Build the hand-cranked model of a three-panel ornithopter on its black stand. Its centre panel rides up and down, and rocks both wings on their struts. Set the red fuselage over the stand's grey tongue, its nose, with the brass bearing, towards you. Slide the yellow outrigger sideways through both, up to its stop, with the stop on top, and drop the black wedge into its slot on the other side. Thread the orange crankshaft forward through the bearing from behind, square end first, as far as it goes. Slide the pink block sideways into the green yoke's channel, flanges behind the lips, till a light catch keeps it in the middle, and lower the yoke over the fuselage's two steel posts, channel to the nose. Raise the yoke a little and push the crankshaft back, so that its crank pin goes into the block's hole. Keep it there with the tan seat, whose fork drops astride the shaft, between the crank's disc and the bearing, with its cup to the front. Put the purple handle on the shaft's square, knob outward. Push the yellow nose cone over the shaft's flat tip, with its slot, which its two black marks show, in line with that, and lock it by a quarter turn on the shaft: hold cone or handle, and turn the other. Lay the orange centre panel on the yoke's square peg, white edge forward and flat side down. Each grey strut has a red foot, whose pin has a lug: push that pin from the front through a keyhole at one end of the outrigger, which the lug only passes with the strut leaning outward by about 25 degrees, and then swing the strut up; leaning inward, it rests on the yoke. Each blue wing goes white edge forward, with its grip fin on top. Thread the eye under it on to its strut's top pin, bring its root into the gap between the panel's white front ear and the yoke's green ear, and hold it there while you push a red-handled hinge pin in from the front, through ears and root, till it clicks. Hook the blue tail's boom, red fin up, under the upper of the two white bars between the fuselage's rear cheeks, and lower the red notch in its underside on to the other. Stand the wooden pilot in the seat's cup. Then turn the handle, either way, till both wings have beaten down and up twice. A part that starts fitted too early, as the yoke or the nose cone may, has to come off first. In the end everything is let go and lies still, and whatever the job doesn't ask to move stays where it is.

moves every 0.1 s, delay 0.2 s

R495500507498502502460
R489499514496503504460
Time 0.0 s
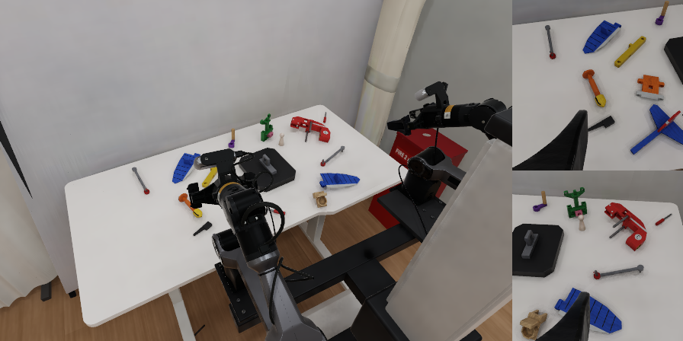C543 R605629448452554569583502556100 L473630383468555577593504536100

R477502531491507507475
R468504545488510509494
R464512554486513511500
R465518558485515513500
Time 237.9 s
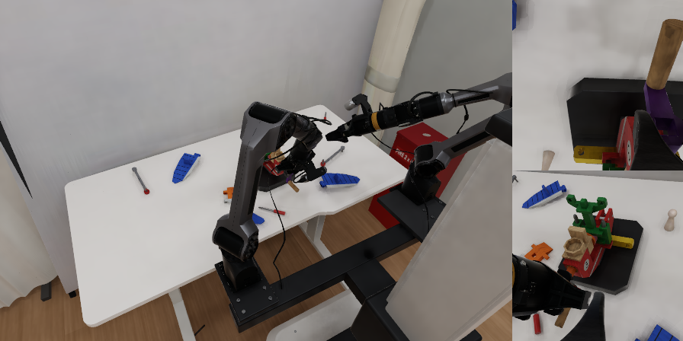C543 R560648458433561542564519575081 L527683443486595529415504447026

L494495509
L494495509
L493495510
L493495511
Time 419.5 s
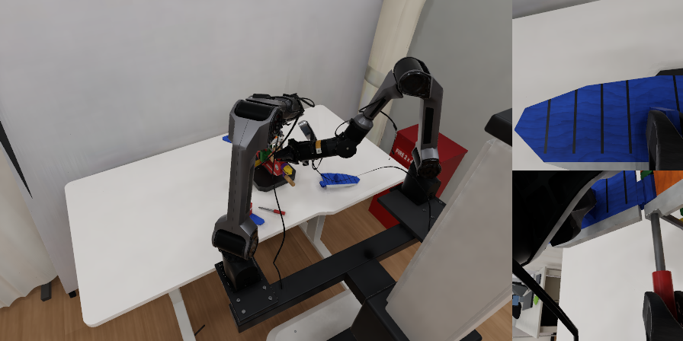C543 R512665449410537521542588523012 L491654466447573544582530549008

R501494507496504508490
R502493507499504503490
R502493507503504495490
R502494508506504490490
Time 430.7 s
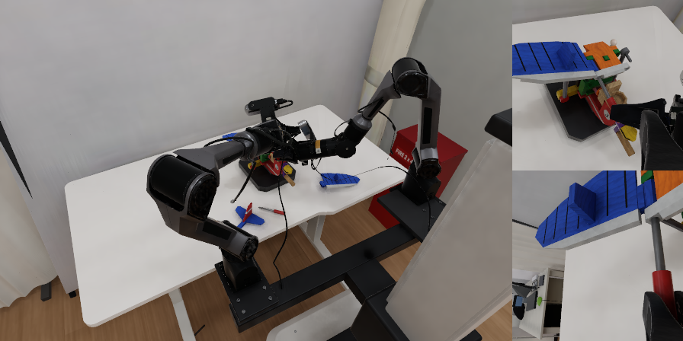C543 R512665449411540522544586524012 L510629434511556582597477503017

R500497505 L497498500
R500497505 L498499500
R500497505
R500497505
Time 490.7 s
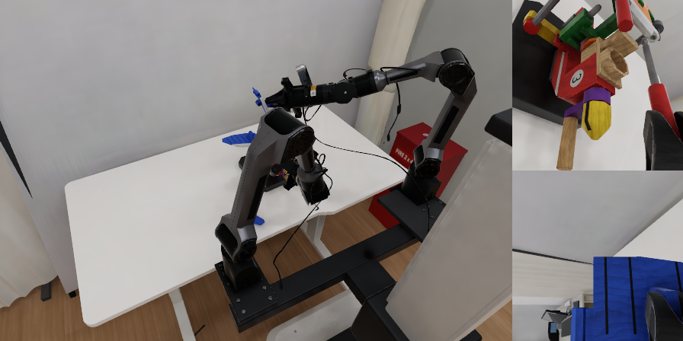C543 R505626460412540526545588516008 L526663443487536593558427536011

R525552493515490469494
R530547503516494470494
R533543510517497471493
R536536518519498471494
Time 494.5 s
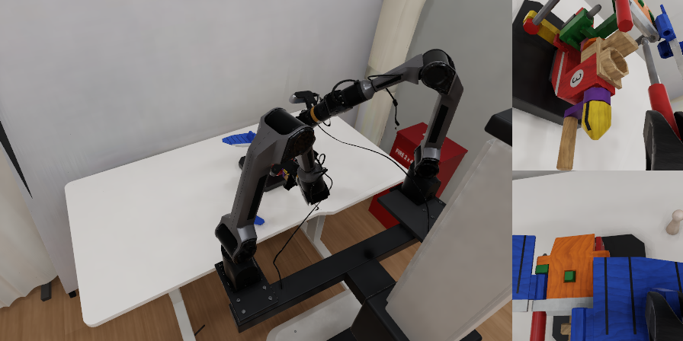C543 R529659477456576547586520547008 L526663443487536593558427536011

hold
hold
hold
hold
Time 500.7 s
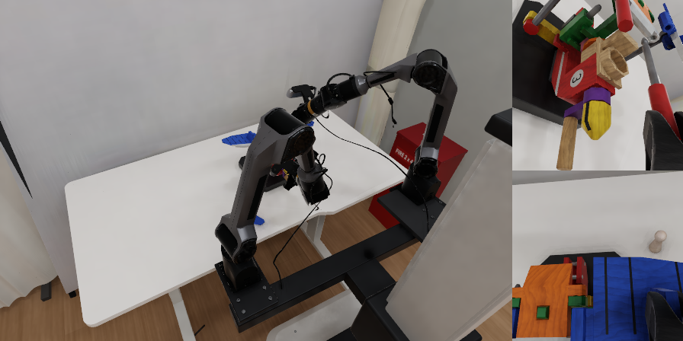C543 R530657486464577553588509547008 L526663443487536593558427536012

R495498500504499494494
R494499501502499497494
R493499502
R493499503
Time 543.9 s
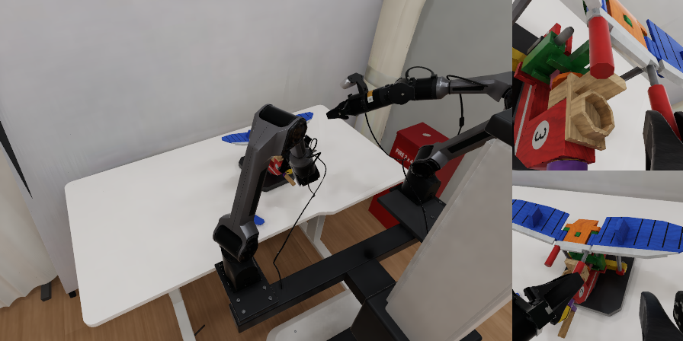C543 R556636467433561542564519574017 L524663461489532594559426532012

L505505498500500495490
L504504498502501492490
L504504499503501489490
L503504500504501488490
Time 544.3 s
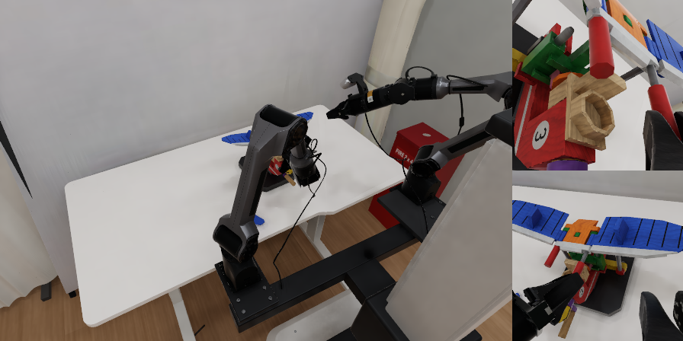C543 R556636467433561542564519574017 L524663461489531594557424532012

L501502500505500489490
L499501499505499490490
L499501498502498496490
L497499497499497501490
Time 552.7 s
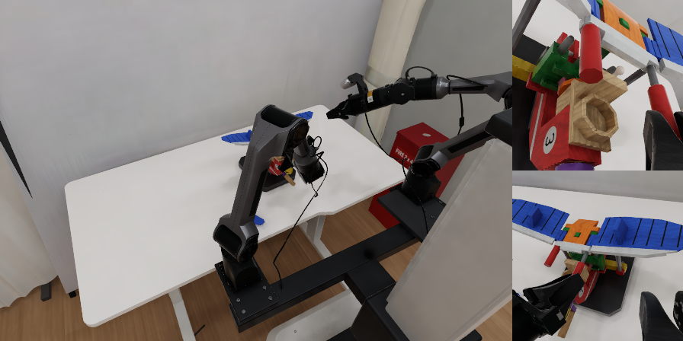C543 R556636467433561542564519574017 L524663461485535593564432536011

L497501503502499494490
L497501503
L497501503
L497501504
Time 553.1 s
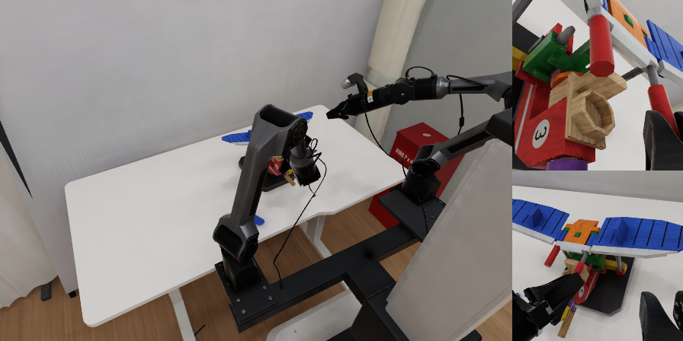C543 R556636467433561542564519574017 L524663461488532594558426533012

L497501504
L497501503
L497501503
L497501504
L497501504
L497501503
L497501503
L497501503
L500503501499500499490
L503504498
L504504497498500499490
L505505497
L504505497500501496490
L503505498502501493490
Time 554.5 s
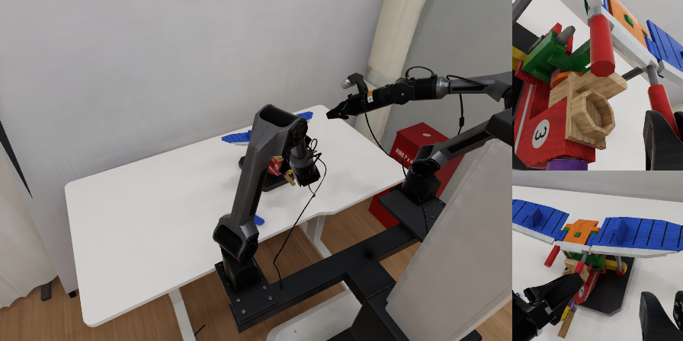C543 R556636467433561542564519574017 L524663461488532594558426533012

L503505499503501490490
L502506500504501489490
L500504499504500489490
L498503498505499489490
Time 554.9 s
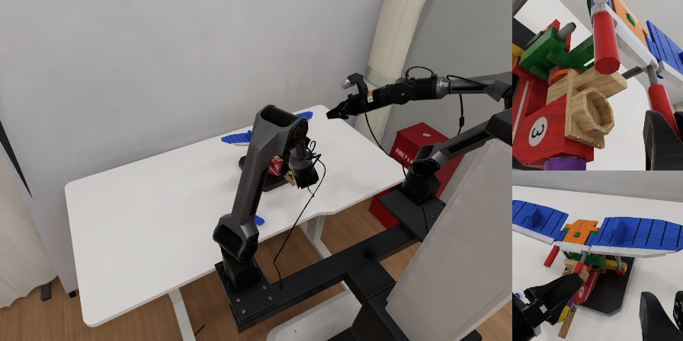C543 R556636467433561542564519574017 L524663461491528595552420529012

L498501498501498495490
L497499497499497501490
L498500497496498507490
L498499498494498509490
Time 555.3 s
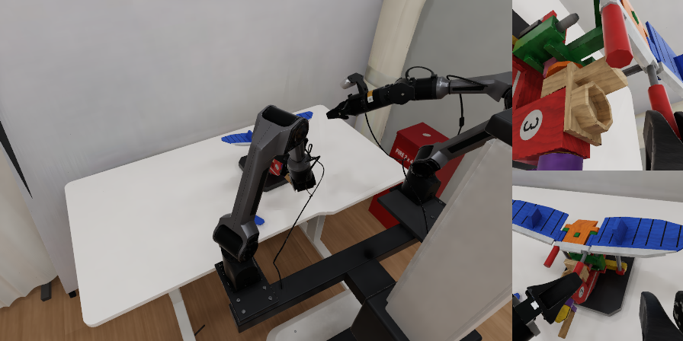C543 R556636467433561542564519574017 L524663461492525596547415526011

L499499499493498509490
L499499499492497509490
L500499500492498508490
L500499501491498508490
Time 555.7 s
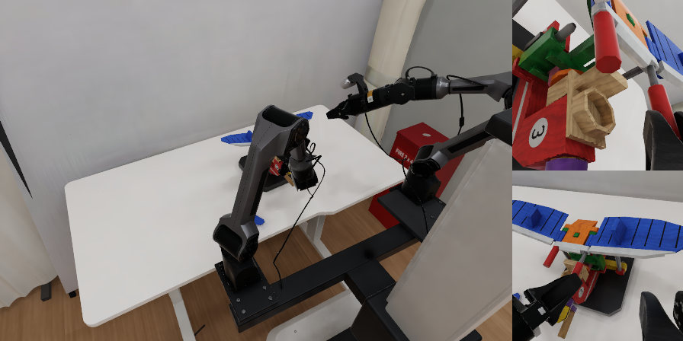C543 R556636467433561542564519574017 L523663461489529595557424530012

L501500501491499508490
L502500502491500508490
L502502503491500507490
L503503505491501506490
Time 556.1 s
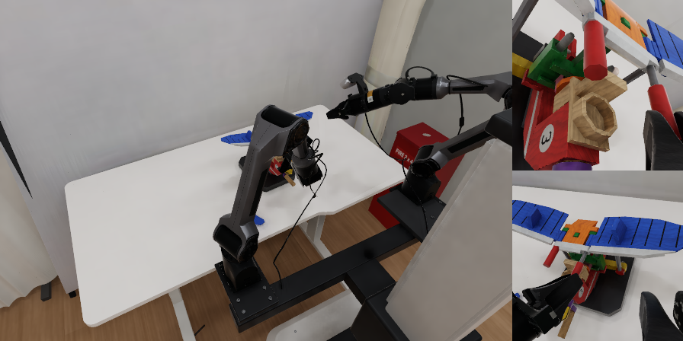C543 R556636467433561542564519574017 L524663461484534593566434536012

L503502505495501501490
L502502504499501495490
L501502503502500491490
L499501502504499488490
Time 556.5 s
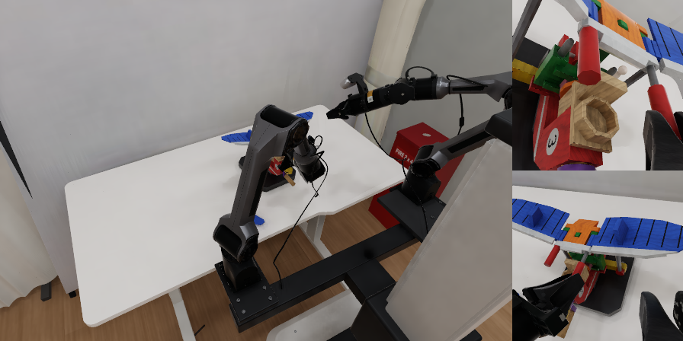C543 R556636467433561542564519574017 L524663461483537591569439538012

L498501502505499487490
L497500502506499487490
L497500501506499488490
L496500501507498488490
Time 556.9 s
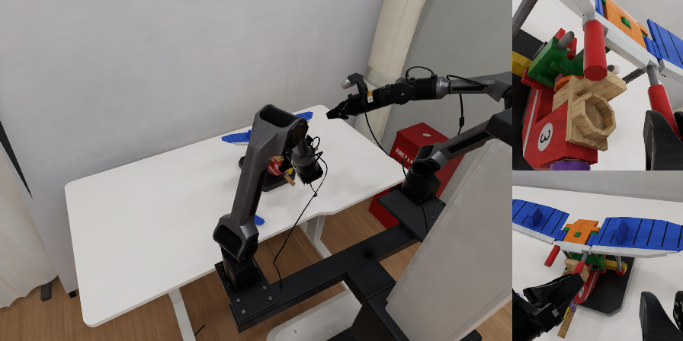C543 R556636467433561542564519574017 L524663461487534593561429535012

L495499501507498489490
L495499501507498489490
L494499501506498489490
L493500502506498489490
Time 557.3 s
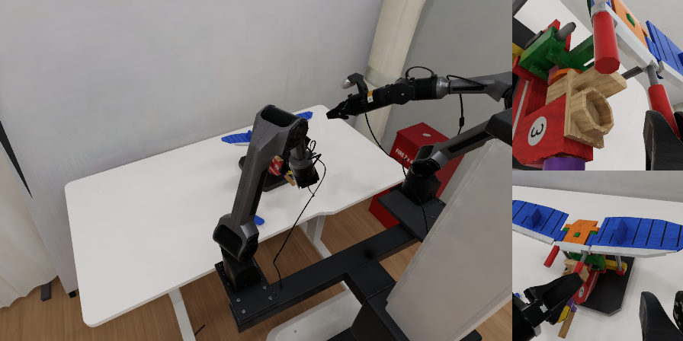C543 R556636467433561542564519574017 L524663461490528595552420529012

L494501502502498496490
L495501503498498502490
L495502504495498507490
L496503504493499509490
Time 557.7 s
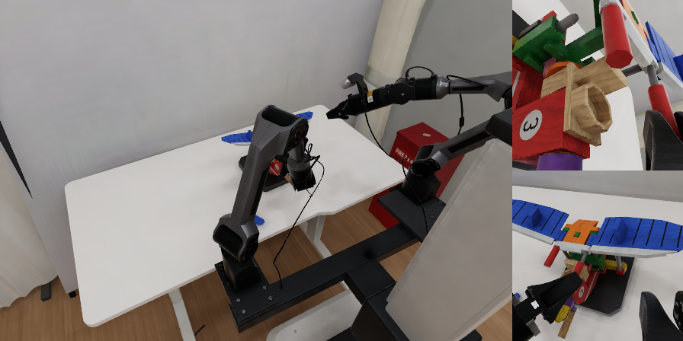C543 R556636467433561542564519574017 L524663461493526596547416526012

L498502504492498509490
L499501503492498508490
L499500503494498505490
L498500503496498501490
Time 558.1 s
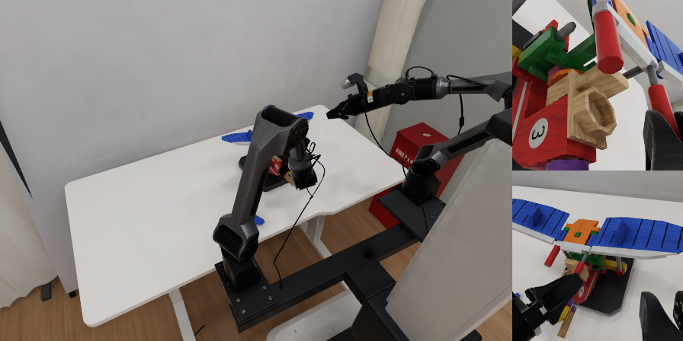C543 R556636467433561542564519574017 L524663461490529595558424530012

L499500503497498498490
L499500503497498497490
L499500503498498497490
L499500503498498497490
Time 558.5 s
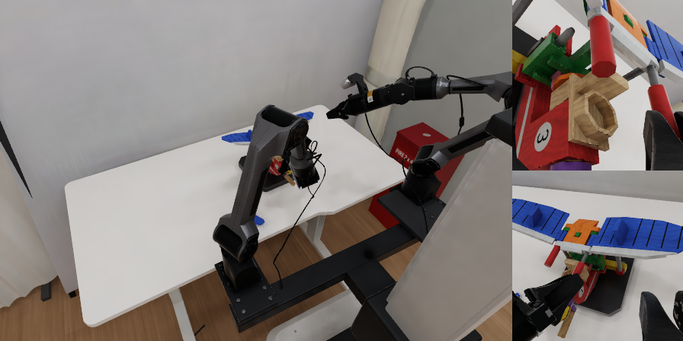C543 R556636467433561542564519574017 L524663461489531594561427531012

L499500503498498497490
L499500503498498497490
L499500503498498497490
L499500503498498497490
L499500503498498497490
L499500503498499497490
L499500503498499497490
L501501501498499497490
L504503498497500497490
L505503497497500496490
L505503497497500497490
L505504498495500500490
L504504498493500503490
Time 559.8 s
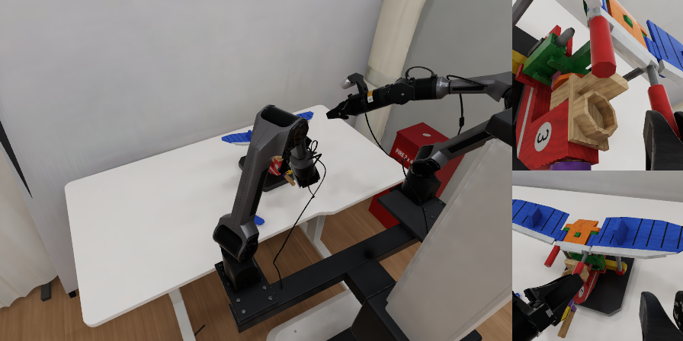C543 R556636467433561542564519574017 L524663461488531594560427532011

L504504499491500506490
L505505499490500507490
L503503498491499507490
L501500498492498507490
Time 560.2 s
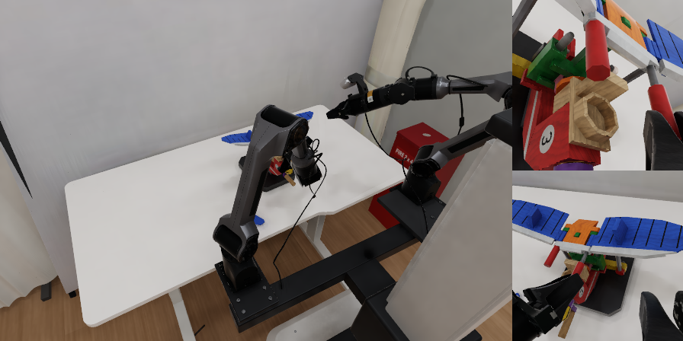C543 R556636467433561542564519574017 L524663461485534593566434535011

L500498498497498501490
L499496498501498496490
L498496499504498491490
L497496499506498488490
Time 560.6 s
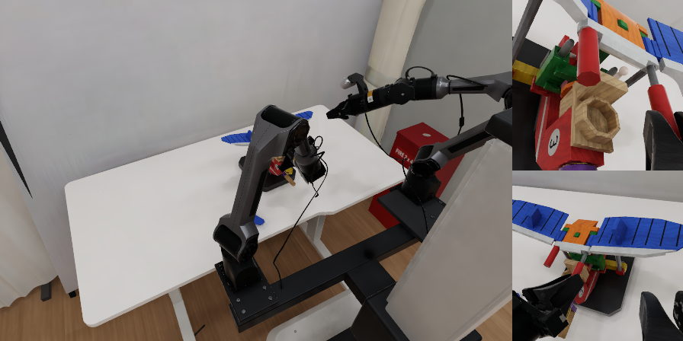C543 R556636467433561542564519574017 L524663461482537591569439539011

L497496500507499487490
L498497500507499487490
L499498501507500488490
L499498502506500488490
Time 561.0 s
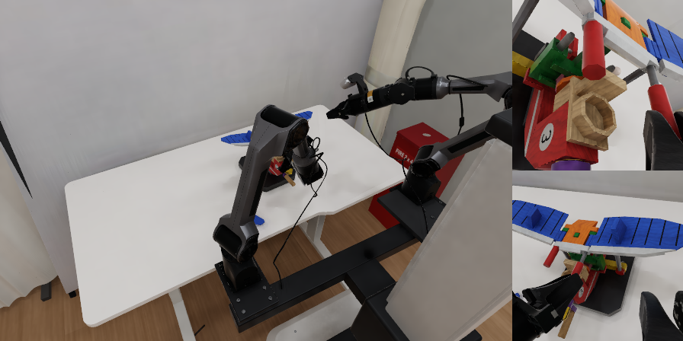C543 R556636467433561542564519574017 L524663461486534593561429535011

L500499502506500489490
L500500502506501489490
L501502503505501489490
L502504504504502490490
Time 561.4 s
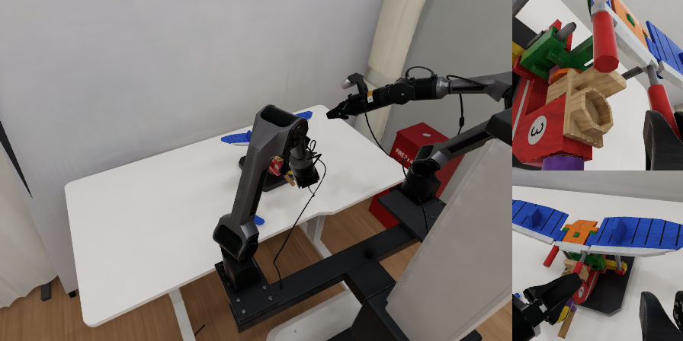C543 R556636467433561542564519574017 L524663461490529595552420530012

L503504504500502496490
L502505503497501502490
L501504502494500506490
L500504501493500509490
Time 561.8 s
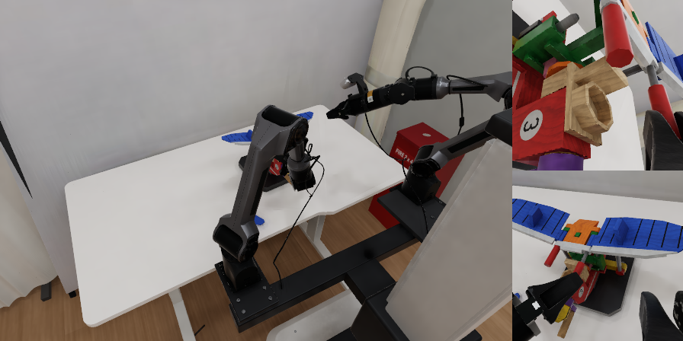C543 R556636467433561542564519574017 L524663461493526596547416526012

L500503501492499509490
L499502501492498508490
L498501500492497508490
L497500500492497508490
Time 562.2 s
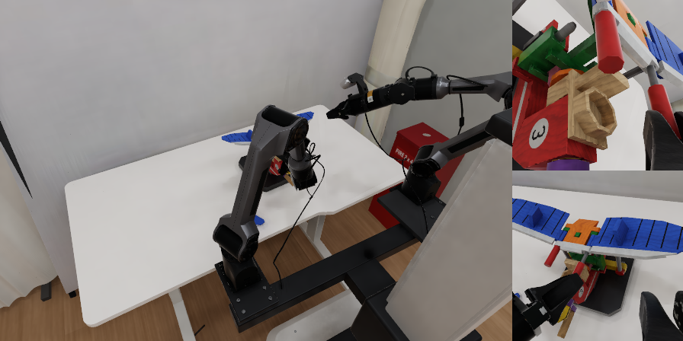C543 R556636467433561542564519574017 L524663461490529595558424529012

L497499500492496508490
L496499500492496508490
L496499500493496507490
L495499501493497506490
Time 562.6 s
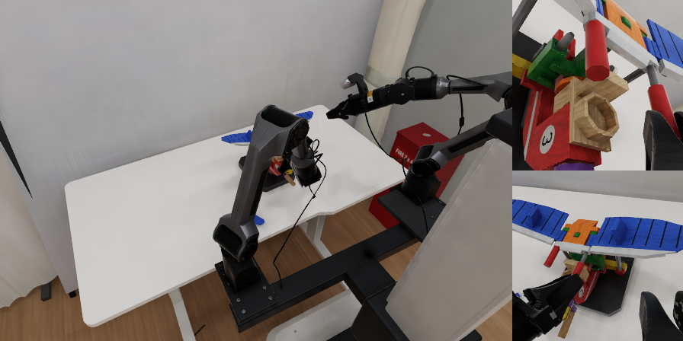C543 R556636467433561542564519574017 L524663461485534593566434535011

L497499503498499497490
L498500505503500488490
L498500504505500485490
L497500504506499485490
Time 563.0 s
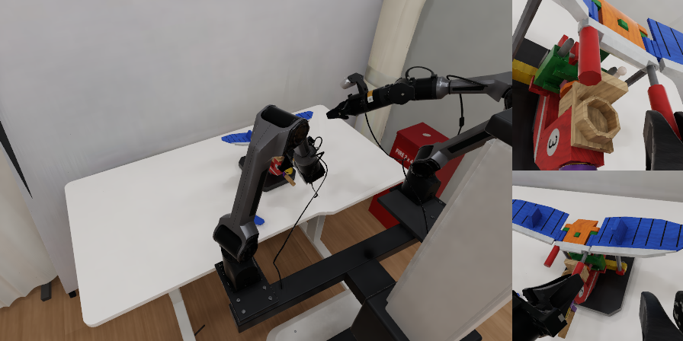C543 R556636467433561542564519574017 L524663461484536592567436537011

L498500504504499490490
L497500503502499494490
L497501503500499497490
L497501503
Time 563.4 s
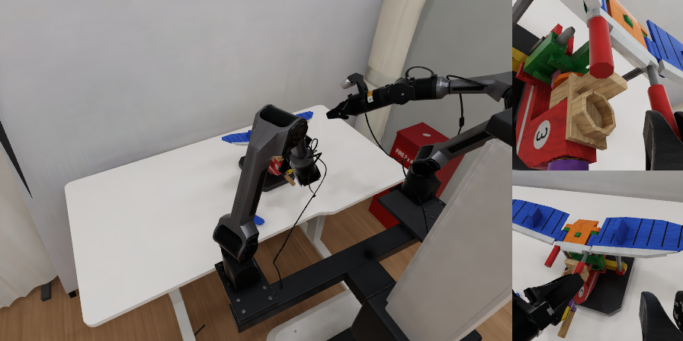C543 R556636467433561542564519574017 L524663461488532594559426533012

L497501503
L497501503
L497501503
L497501503
L497501503
L497501503
L497501503
L497501503
L497501503
L500503501
L503504498498500498490
L504504497
L505504497
L505504498500501495490
L505504498502501492490
L504503499504501490490
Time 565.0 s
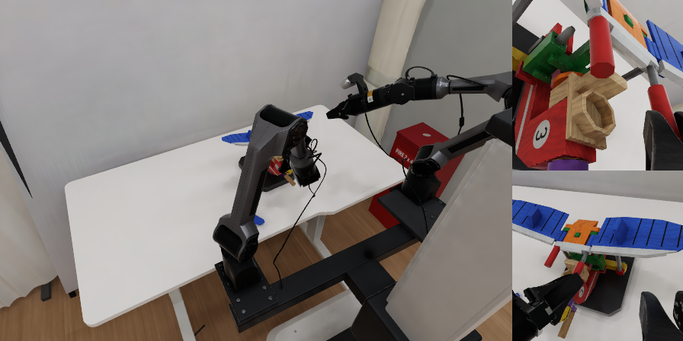C543 R556636467433561542564519574017 L524663461488532594558426533012

L503503500504501489490
L502501500505500489490
L500500499505499489490
L499498498502498495490
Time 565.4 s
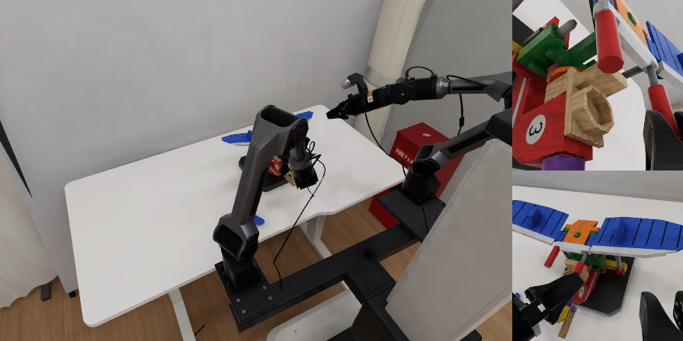C543 R556636467433561542564519574017 L524663461491527596550418528012

L499497498499498501490
L499498498497498507490
L499499498495498509490
L499498499493498509490
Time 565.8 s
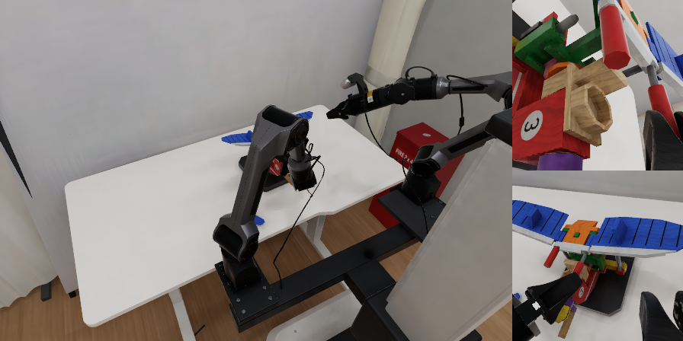C543 R556636467433561542564519574017 L524663461491526596549417527012

L499498499493498509490
L500499500492499508490
L500500500492499508490
L501500501491499508490
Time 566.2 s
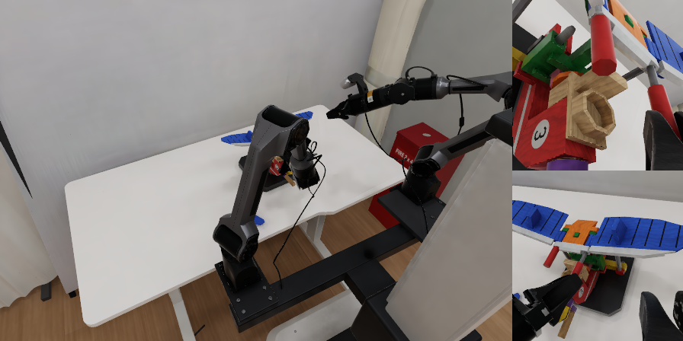C543 R556636467433561542564519574017 L523663461487530594560426532012

L502501501491499508490
L501504502491500507490
L501506504491501506490
L501505504495501500490
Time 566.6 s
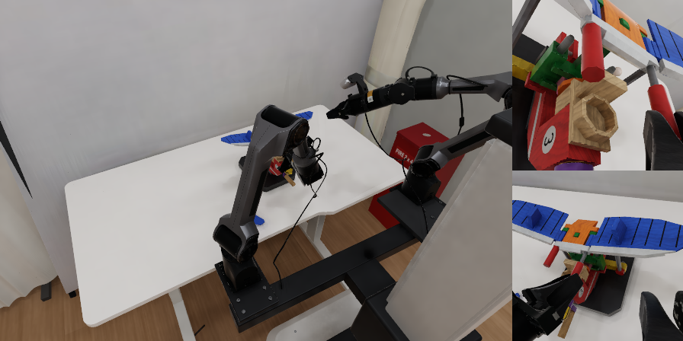C543 R556636467433561542564519574017 L524663461483535592568436537012

L500505503498501495490
L499504502501500490490
L498504502503499488490
L497503501504499487490
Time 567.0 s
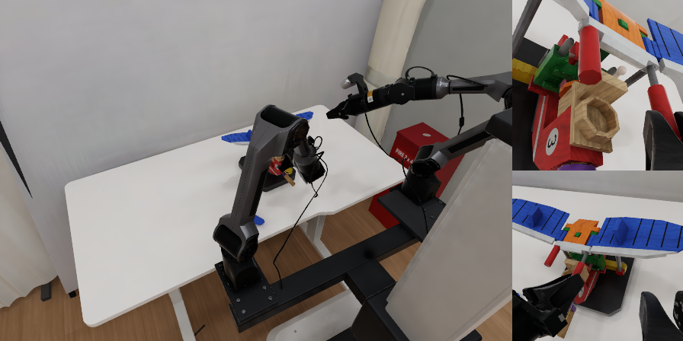C543 R556636467433561542564519574017 L524663461484536592568437537012

L496502501505499487490
L496501501506498488490
L496501501506498488490
L495500501506497488490
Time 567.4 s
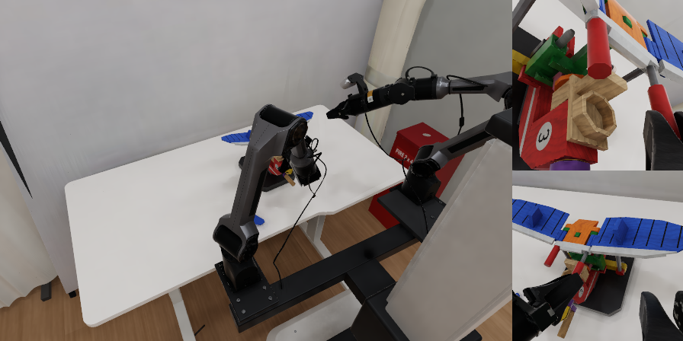C543 R556636467433561542564519574017 L524663461488532594559426532012

L494499501506497488490
L494499502506498489490
L495498502506498490490
L495499503502498496490
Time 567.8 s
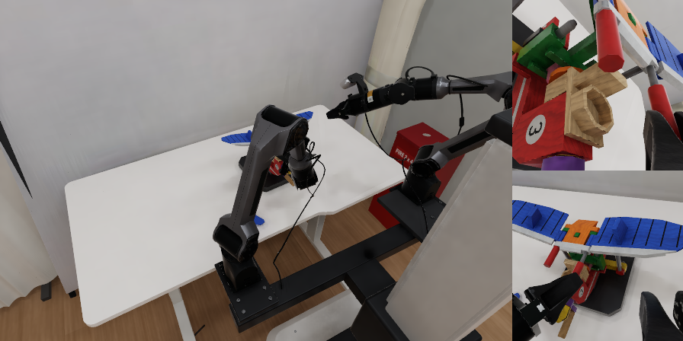C543 R556636467433561542564519574017 L524663461491527596549417528012

L496499504498498502490
L497501504495499507490
L499501504493500509490
L499501504492499508490
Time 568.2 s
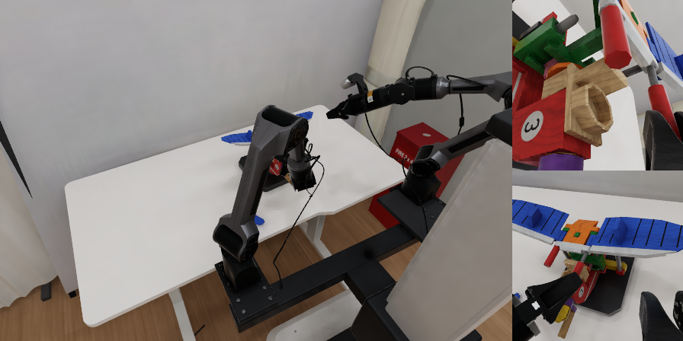C543 R556636467433561542564519574017 L524663461492526596550418527012

L499501504492498508490
L499501503494498505490
L499500503496498501490
L499500503497498498490
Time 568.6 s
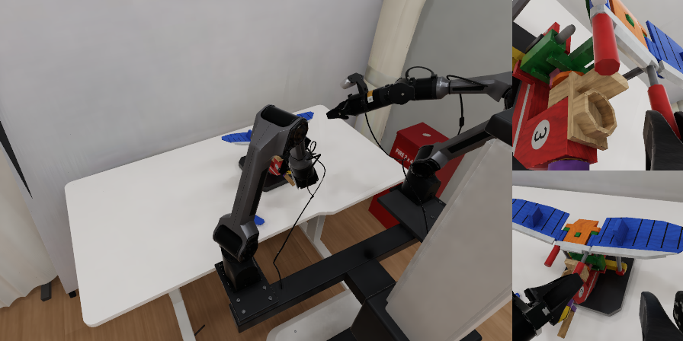C543 R556636467433561542564519574017 L524663461489531595560426531012

L499500504498498497490
L499500504498498497490
L499500503498498497490
L499500503498498497490
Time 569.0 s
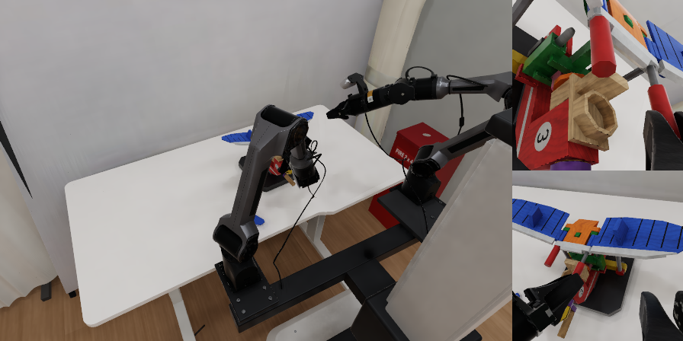C543 R556636467433561542564519574017 L524663461488531594561427531011

L499500504498498497490
L499500503498499497490
L499500503498499497490
L498500503498498497490
L499500503498498497490
L499500503498499497490
L501501501498499497490
L504503498497500497490
L505503498497500497490
L505503497497500497490
L505503498495500500490
L505503499493500504490
L506503500491500506490
L506502500491500507490
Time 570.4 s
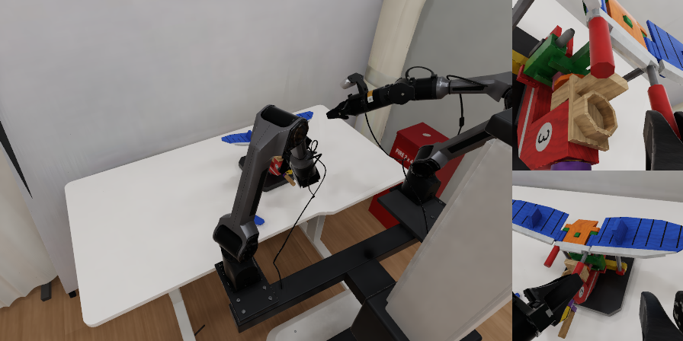C543 R556636467433561542564519574016 L524663461487532594562429533011

L504501499492499507490
L502500498493499506490
L499499498497498500490
L496498498501498495490
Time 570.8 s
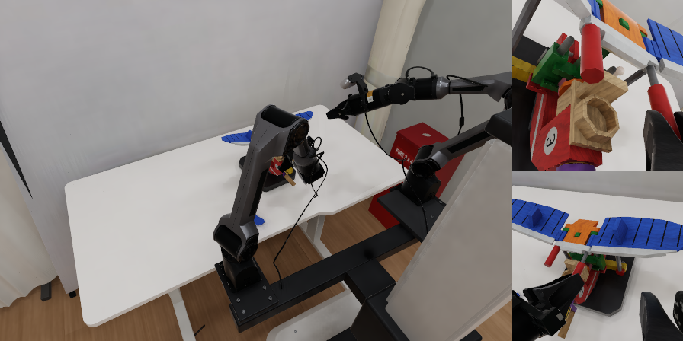C543 R556636467433561542564519574016 L524663461482536591569438538011

L497498498504498491490
L496498499506498488490
L497499499506499487490
L496499499507499488490
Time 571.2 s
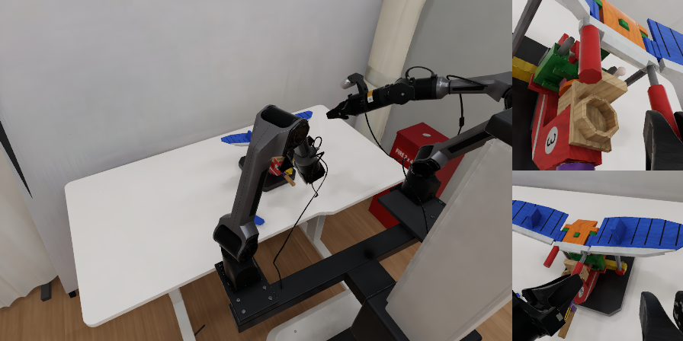C543 R556636467433561542564519574016 L524663461484535592566434537011

L497500500506499488490
L498501501506499489490
L498502501505500489490
L498503502505500489490
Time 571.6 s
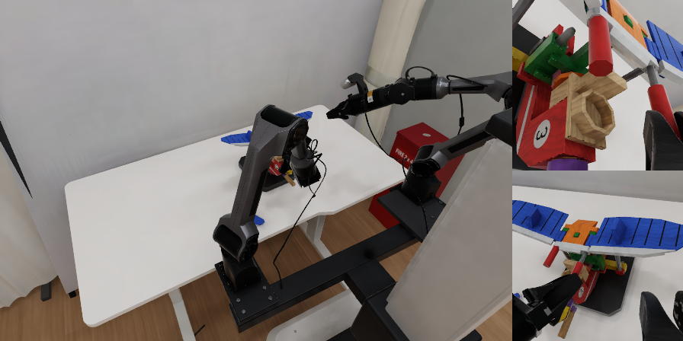C543 R556636467433561542564519574016 L524663461488531594556424532012

L500505503504501489490
L501506504503502490490
L502505503499502496490
L502505502496501501490
